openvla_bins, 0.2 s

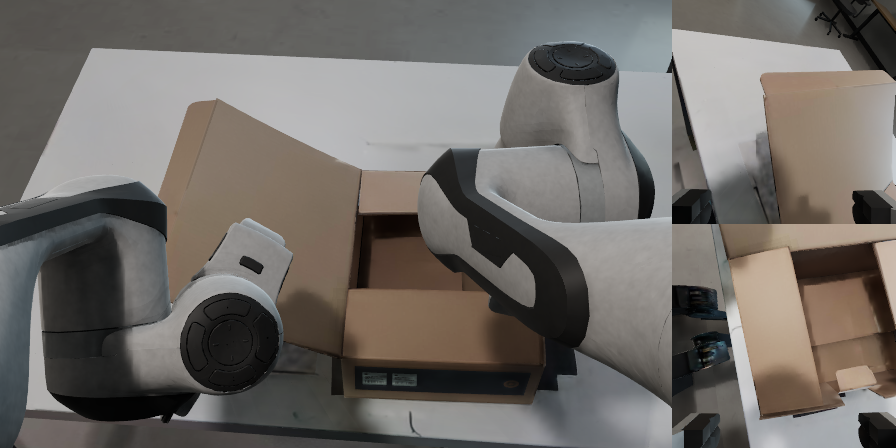R 191 37 847, 0 60 80, 25 -78 58, 78. L -130 92 814, -20 3 98, 46 -88 12, 78. Camera 926, -1 -65 -76

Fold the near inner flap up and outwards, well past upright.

127 123 134 129 124 122 254 129 127 129 132 126 123 255
